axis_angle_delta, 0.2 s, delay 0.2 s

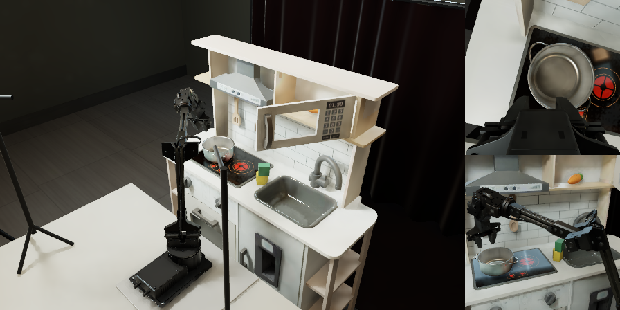R 339 255 195, 37 -3 -93, 19 -98 11, 29. Camera -537 -680 870, 63 57 -53, 66 -75 -1

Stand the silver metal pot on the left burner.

done
